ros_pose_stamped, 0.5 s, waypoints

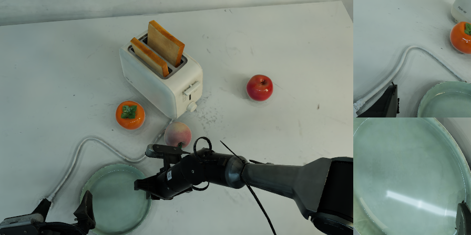R 187 94 32, -2 50 -87, -2 -87 -50, 5. L 168 273 126, 90 -12 -41, 0 -95 30, 100. Camera 24 47 767, 45 -5 -89, -10 -99 0
right_pose: {position: {x: 0.1868, y: 0.0942, z: 0.0320}, orientation: {x: -0.966, y: 0.008, z: 0.012, w: 0.257}}
right_gripper: {position: 0.0055}
left_pose: {position: {x: 0.1680, y: 0.2733, z: 0.1265}, orientation: {x: 0.835, y: 0.082, z: 0.529, w: 0.127}}
left_gripper: {position: 0.0998}

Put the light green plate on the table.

right_pose: {position: {x: 0.1951, y: 0.1055, z: 0.0214}, orientation: {x: -0.961, y: 0.004, z: -0.003, w: 0.275}}
right_gripper: {position: 0.0000}
